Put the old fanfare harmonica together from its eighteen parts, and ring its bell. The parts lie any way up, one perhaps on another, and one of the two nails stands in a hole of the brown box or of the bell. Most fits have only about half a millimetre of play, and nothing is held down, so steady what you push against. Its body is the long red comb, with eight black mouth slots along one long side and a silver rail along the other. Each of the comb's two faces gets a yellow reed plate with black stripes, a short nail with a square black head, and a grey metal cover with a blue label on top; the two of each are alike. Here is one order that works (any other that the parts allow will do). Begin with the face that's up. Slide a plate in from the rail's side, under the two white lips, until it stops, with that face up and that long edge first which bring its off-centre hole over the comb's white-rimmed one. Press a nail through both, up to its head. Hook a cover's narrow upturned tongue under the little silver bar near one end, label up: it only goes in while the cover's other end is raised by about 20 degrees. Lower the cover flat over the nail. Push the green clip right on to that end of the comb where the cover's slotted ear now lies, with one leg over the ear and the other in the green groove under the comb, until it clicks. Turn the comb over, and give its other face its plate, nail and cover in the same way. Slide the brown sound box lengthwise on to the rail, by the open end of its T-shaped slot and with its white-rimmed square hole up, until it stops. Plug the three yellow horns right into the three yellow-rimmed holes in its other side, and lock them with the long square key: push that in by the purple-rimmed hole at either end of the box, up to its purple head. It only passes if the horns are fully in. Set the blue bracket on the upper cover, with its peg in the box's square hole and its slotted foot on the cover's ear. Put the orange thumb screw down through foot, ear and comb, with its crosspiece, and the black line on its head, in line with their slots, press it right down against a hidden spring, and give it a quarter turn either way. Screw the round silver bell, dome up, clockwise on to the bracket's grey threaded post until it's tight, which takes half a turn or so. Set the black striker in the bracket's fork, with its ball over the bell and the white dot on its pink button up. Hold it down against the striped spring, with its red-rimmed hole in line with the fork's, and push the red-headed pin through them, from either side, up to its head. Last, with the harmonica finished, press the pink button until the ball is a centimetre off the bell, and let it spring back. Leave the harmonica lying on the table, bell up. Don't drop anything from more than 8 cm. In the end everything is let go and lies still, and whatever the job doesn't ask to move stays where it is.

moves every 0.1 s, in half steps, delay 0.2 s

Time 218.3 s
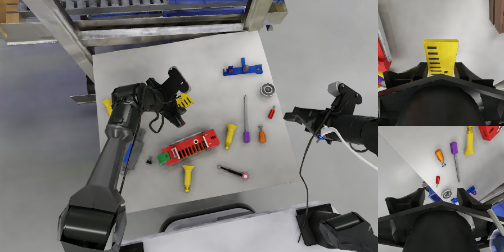C574 R571655297473590533414462534062 L495673312540587528446499584043

R436506493470520518500 L523518431497520497490
R428508493467524520500 L520520433495520497490
R416510490461526520500 L514520452495514497490
R413512486459528520500 L510518471493508496490
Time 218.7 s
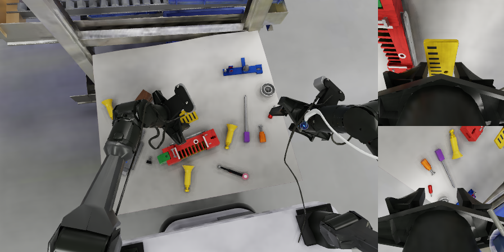C574 R561657299468592525423460549062 L498673301543587524456497590043

R412514479458528516500 L507518487493502496490
R411514475458528516500 L506518491493500496490
R440504475469518510500 L506518491490500498490
R441502469469518510500 L506518491490500498490
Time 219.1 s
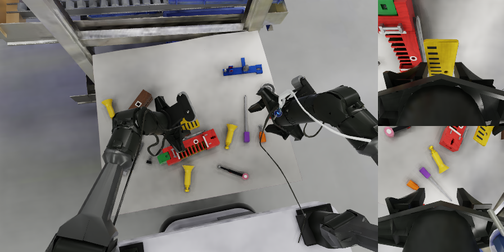C574 R547662300464592513436466569062 L498673299545586524459496591043

R436504466465520509500 L504518491490502498490
R447500468470516506500 L504516493492502498490
R449500462470514506500 L503512495494502499490
R455496462472512504500 L501506496
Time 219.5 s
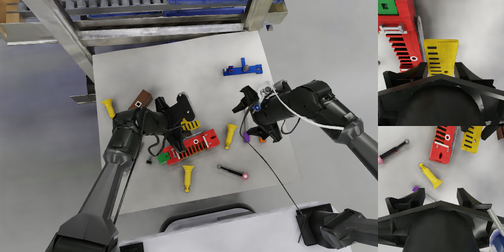C574 R537666299462592504446474580062 L499675298546586522459499591043

R455496462472514504500 L498502498
R465492462475510503500 L498500498
R471488461479508504500
R477484462481506504500
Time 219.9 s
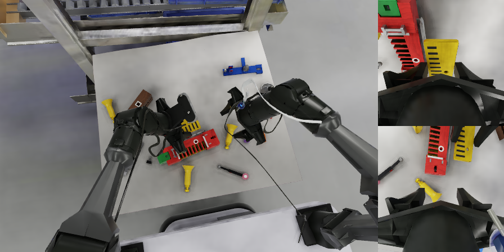C574 R529670298462592498454483587062 L499675298546587520459500591043

R481482463483504504500
R483480466483502503500
R485480466483502503500
R487478466485502503500
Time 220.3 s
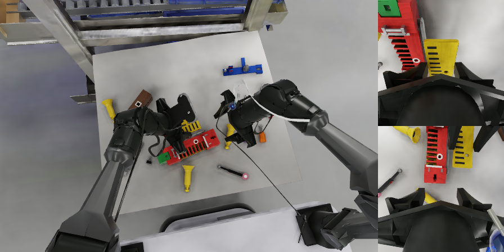C574 R526672296461592494458488590062 L499675298546587520459500591043

R487478465485502503500
R489476465485500503500
R495472466489498504500
R499470467489498504500
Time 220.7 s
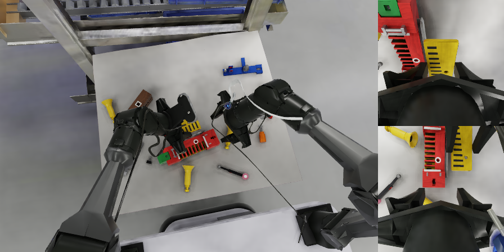C574 R523673296462592492461491592062 L499675298546587520459500591043

R502468470491496504500
R503468468491496502500
R503468468491496502500
R502468470491496502500
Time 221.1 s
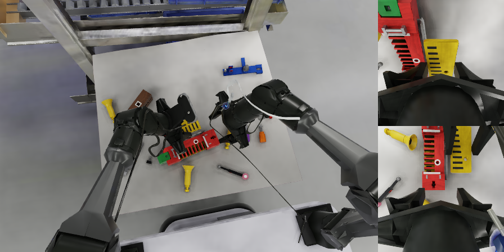C574 R523673296461592492461492592062 L499675297546587520459500591043

R503472474493496503500
R504476482
R502484490
R501492494
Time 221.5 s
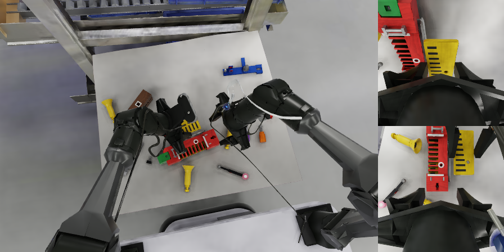C574 R523671293461591488461495592062 L499675297546587520459500591043

hold
hold
hold
hold
